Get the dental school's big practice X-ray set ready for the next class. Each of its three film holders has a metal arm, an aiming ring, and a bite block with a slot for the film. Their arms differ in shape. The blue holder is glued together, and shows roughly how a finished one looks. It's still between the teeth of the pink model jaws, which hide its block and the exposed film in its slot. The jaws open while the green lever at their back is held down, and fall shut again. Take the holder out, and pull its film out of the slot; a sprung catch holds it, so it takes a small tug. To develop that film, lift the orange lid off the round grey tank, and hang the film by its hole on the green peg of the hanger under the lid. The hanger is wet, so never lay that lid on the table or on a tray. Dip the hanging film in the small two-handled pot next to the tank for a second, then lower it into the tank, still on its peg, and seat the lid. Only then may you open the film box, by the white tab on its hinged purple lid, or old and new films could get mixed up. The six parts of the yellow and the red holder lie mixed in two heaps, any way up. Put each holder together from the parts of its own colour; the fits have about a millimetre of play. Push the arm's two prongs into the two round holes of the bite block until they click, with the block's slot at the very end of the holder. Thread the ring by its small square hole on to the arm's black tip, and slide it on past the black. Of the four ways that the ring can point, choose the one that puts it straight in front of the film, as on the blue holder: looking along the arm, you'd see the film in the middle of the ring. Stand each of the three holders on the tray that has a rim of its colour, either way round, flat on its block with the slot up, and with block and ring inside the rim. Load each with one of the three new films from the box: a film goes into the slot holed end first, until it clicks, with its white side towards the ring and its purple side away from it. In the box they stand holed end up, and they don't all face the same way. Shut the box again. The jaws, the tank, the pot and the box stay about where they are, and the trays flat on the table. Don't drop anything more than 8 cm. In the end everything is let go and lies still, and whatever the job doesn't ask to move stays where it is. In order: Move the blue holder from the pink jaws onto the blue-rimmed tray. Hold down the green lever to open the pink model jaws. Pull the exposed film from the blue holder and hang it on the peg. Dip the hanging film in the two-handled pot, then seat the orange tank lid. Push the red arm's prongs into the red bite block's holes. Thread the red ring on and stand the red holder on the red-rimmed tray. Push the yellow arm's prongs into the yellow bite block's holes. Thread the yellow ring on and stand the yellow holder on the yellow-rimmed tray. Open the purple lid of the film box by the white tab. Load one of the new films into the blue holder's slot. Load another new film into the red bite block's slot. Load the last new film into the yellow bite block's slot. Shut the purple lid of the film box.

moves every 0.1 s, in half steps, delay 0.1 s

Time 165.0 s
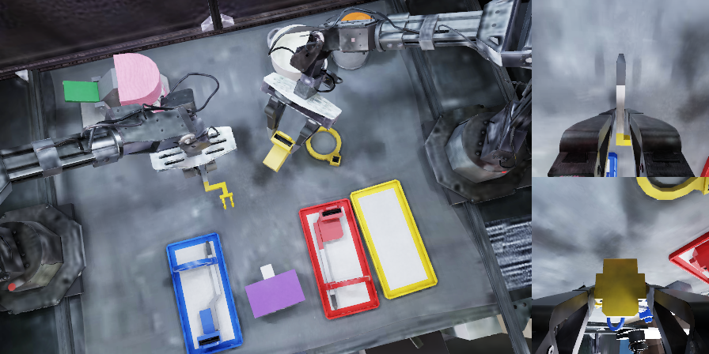C576 R508700315474579444417512555044 L467709302500600501404500471008

L503496501
L503496501
hold
hold
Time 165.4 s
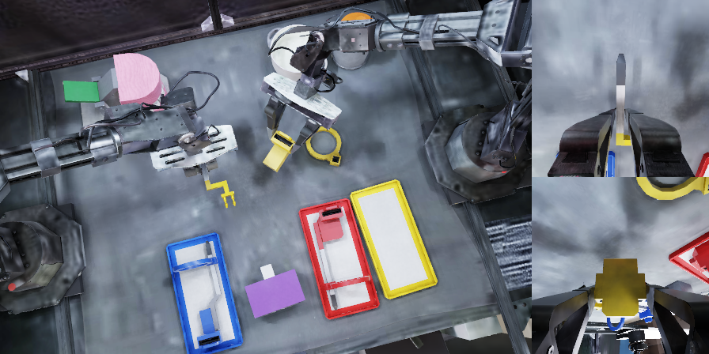C576 R508700315474579444417512555044 L467709302501600502404501470008

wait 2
R504486498499496503490 L497488495494496501493
R507472492499490503490 L495474489487492501493
R516448486501482506490 L491470480476484505493
R517422484503478512490 L492470477469478505493
R508434488503484512490 L491482486478484504493
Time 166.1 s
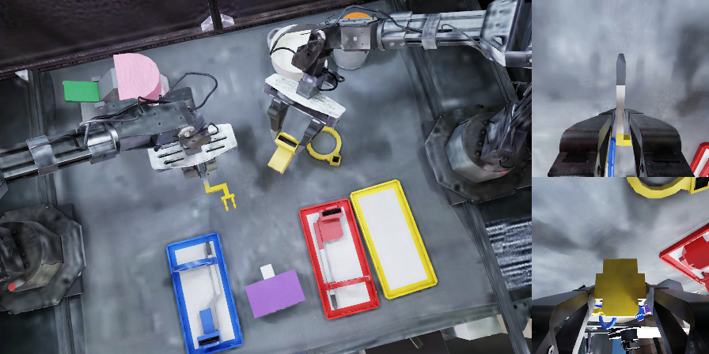C576 R511695313478578442414512549044 L467704298499600490407496465008

R504432480508482516490 L494492487478484506493
R504424474509480520490 L497498484477484506493
R505414469511478524490 L494498483475482507493
R496412462512480530490 L495500480470480507493
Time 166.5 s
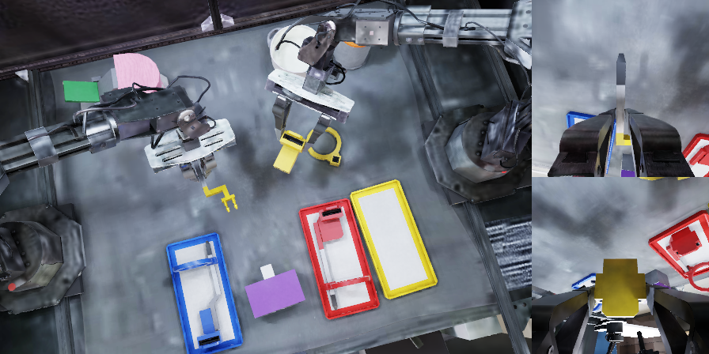C576 R512685310478579442409504540044 L467701295498598478410489458008

R486414456510482537490 L497500479466478507492
R485432463509486533490 L497502484472482506493
R479434459508488536490 L499502483472480506493
R473430455508490541490 L503500477468476508493
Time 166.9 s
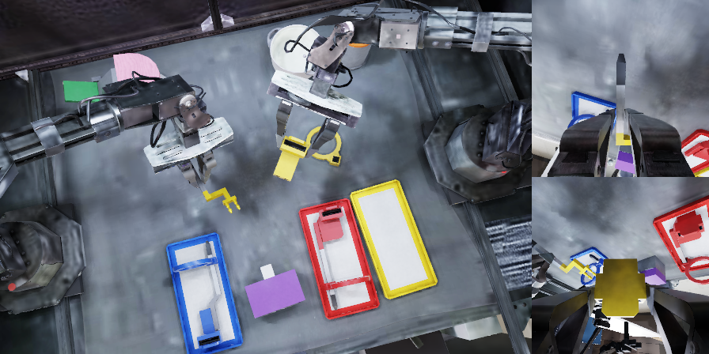C576 R510674304469577444406486532044 L467699292499593463415480451008

R480446465506494532490 L501502484475482507493
R481444458504494533490 L503502483472482506493
R477440455505496540490 L504502480466478507493
R483452464503496531490 L502504486472482506492
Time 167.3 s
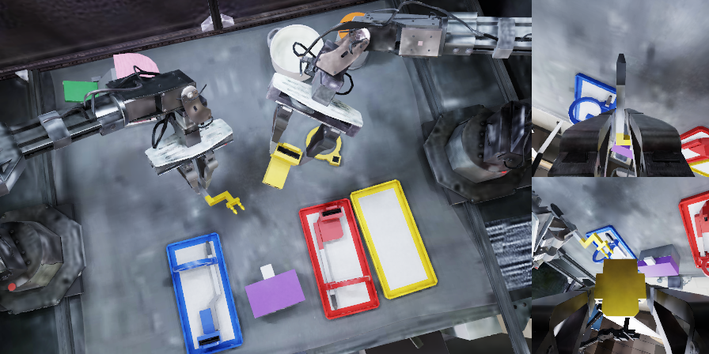C576 R506665297456571446410466529044 L468698288501586449422469446008

R484452461502496534490 L505502487472480506493
R481444458502498539490 L509502481468478508493
R479434450504502547490 L513500476460474509493
R484432446503502549490 L516498477458472508493
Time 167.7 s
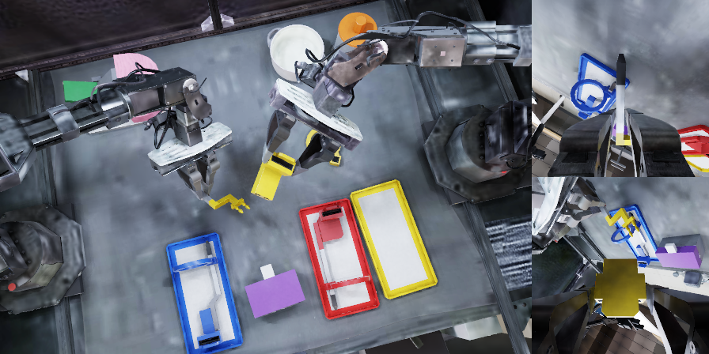C576 R503659292444563446418450527044 L470697285504578438428459444008

R489434452503506549490 L517498479458472508493
R492436459504510547490 L518498481458470508493
R500442467506514546490 L519500480458472508493
R505450472506516546490 L519500478456472509493
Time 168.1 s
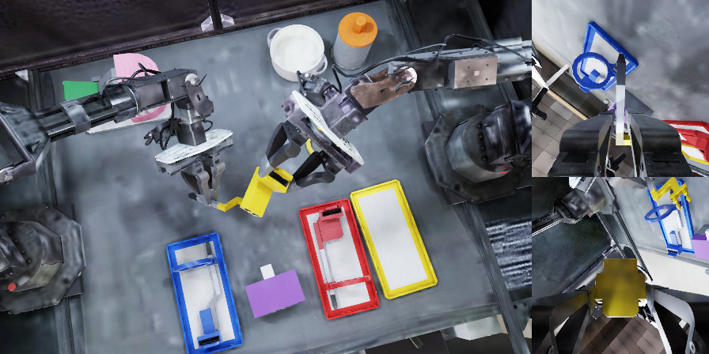C576 R502648283425544451438427530044 L475696282513561422440443445008

R514466487508522541490 L519502478454472510493
R522482499510528535490 L520502477454472510493
R531506514515534528490 L524502480455470512493
R540528525520536524490 L525500482455470512493
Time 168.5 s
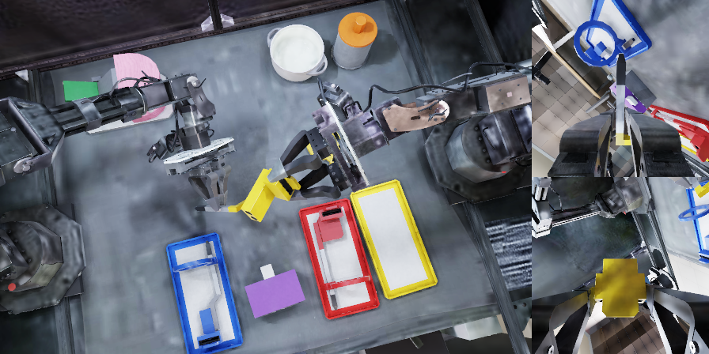C576 R505645281410528466460414533044 L480694279524543413450428451008

R545544535525534515490 L525500486459474510493
R544552539526530508490 L522500490460476509493
R538552535523524503490 L518500492466480507493
R538554535522522501490 L519502493467480509492
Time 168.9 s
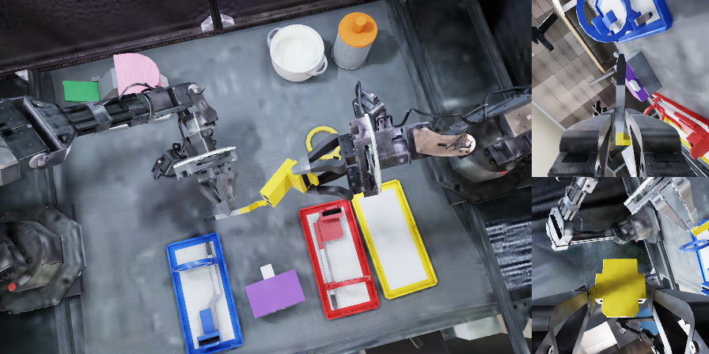C576 R513653287404525486472409529044 L485693277534527410458418460008

R541556536527520501490 L523500494465478510493
R539552533526516499490 L523500492467480509493
R540552534526516499490 L526500495467480509493
R541556536528514498490 L531500495465480510493
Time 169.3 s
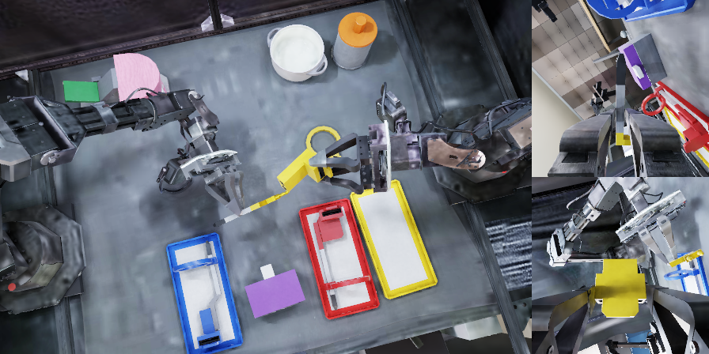C576 R520662293404527501474406522044 L490692278544514411465412469008

R536546530526512499490 L528500494467482509492
R538548529529510500490 L533498496467482509493
R540552534531510501490 L540496501464480508493
R532542527526506499490 L531498501470482507493
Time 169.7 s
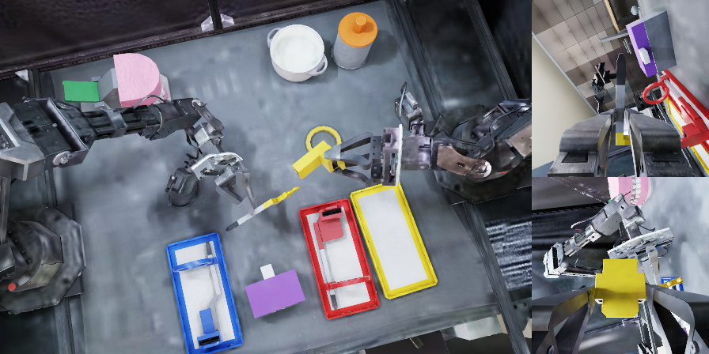C576 R526670299404527511474404513044 L495691278551503414470407478008

R533544524527504501490 L532496507476486505493
R534546522527502501490 L533496514480488505493
R529538515525498502490 L528498513483492506492
R522536505522494501490 L517498508488494503493
